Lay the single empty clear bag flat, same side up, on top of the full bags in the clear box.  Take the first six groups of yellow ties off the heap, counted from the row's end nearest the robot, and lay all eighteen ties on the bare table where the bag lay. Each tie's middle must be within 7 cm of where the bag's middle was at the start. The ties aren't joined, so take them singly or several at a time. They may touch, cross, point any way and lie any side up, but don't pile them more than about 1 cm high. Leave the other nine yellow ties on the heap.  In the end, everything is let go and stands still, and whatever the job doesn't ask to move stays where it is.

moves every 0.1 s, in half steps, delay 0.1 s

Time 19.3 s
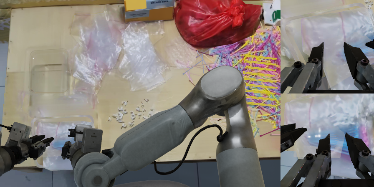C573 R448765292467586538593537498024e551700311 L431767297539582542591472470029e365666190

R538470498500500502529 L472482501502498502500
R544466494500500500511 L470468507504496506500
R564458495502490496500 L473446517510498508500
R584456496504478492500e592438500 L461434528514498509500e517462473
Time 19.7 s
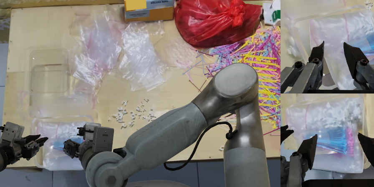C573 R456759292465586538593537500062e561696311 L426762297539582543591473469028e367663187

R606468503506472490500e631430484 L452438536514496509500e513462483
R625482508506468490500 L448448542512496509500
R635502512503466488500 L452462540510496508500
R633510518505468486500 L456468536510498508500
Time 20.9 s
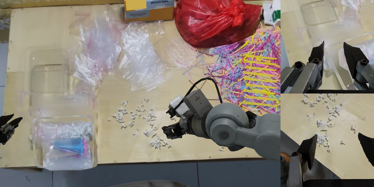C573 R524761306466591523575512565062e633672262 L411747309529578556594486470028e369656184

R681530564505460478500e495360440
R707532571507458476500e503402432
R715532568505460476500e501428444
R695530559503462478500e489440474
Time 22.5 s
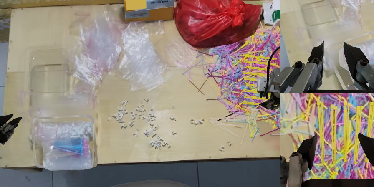C573 R603783333482597513514489598062e631653258 L411747309529578556594486470028e371648187

hold
hold
hold
hold
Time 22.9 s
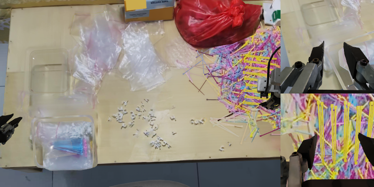C573 R603783333482597513514489598062e632653258 L411747309529578556594486470028e371647187

hold
R500504498
R500510498
R500510496
R500510494
R500512496e506514494
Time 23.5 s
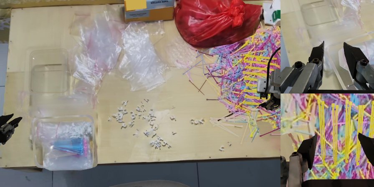C573 R603785333482597513514489598062e632654258 L411747309529578556594486470028e371647187

R500512494e506514494
R500510496
R500508500
R500510500
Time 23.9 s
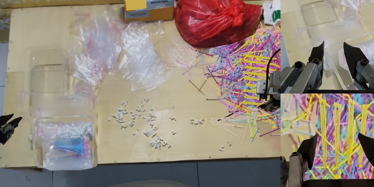C573 R603787332482597513514489598062e632656257 L411747309529578556594486470028e371647187

R500508500
R500508498
R500508498
R500500500
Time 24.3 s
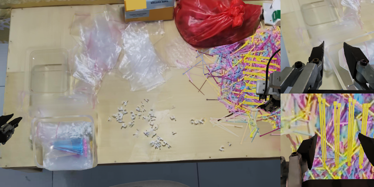C573 R603788332482597513514489598063e632656258 L411747309529578556594486470028e371647187

R500500500
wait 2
R498502506
R496502510500498502500
R501500522
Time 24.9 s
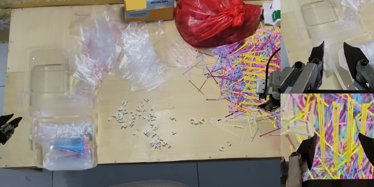C573 R603788333481597513514489598063e632656260 L411747309529578556594486470028e371647187

R503502530
R506502538
R508502540
R508502542
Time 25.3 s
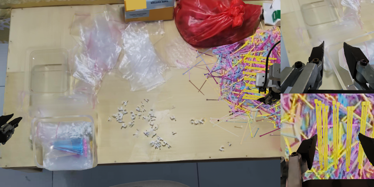C573 R604788339481597513513489599063e629656265 L411747309529578556594486470028e371647187

R508502540
R507502532e489510523
R505502526e493512516
R503504516496500500500
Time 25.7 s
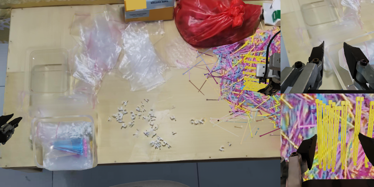C573 R605788346481597513513489599063e626656271 L411747309529578556594486470028e371647187

R500506510490498500500
R502506504486498501500
R504506504488498501500
R504504504494498500500
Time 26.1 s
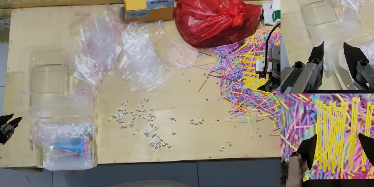C573 R605789348480598506512497599063e622658277 L411747309529578556594486470028e371647187

R502504502
hold
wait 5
R500502498500500500494
R500502498500500500494
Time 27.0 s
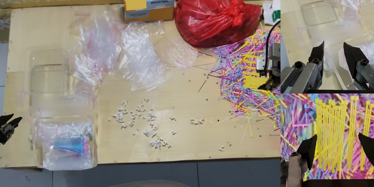C573 R605789349480598504512498599063e621658279 L411747309529578556594486470028e371647187

R500502498500500500488
R500502498500500500488
R500502498500500500488
R500502498500500500488
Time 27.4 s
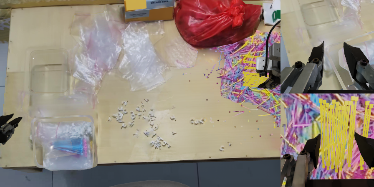C573 R605789349480598504512498599051e621658279 L411747309529578556594486470028e371647187

R500502498500500500488
R500502498500500498488
R500502498500500498488
R500502498500500500488
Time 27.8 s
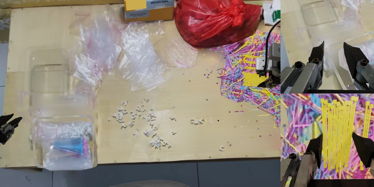C573 R605789349480598504512498599045e621658279 L411747309529578556594486470028e371647187

R502502500500500500494
R502502500500500500494
R502496498500500500494
R502488498498500500504
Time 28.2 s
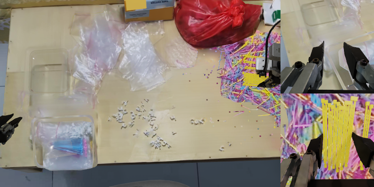C573 R605789349480598504512498599045e621658279 L411747309529578556594486470028e371647187

R500474500
R500464504
R500474504
R500492500
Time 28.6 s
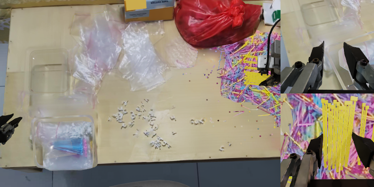C573 R605784349480598504512499599045e621656278 L411747309529578556594486470028e371647187

hold
hold
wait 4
R488496497
R474496493
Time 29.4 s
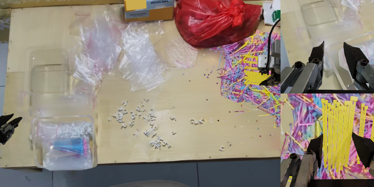C573 R605784348480598504512499599045e621656277 L411747309529578556594486470028e371647187

R441494485
R417492478
R386490469
R368492464e504500496
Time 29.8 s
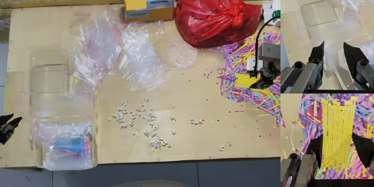C573 R593783345481598504513499599045e621654276 L411747309529578556594486470028e371647187

R358496459e500510504
R358500459
R360502456
R364502456
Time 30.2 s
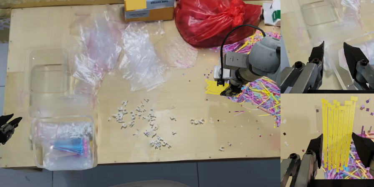C573 R567782338481598504513498599045e620654279 L411747309529578556594486470028e371647187

R366504454
R366506456
R384518461
R402528466
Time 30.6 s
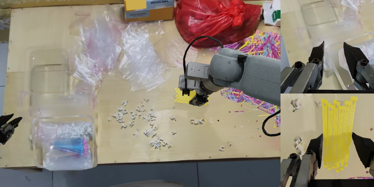C573 R540783331480598504513498599045e612654288 L411747309529578556594486470028e371647187

R435532475
R451530482e452500536
R473524489e455484528
R490514496
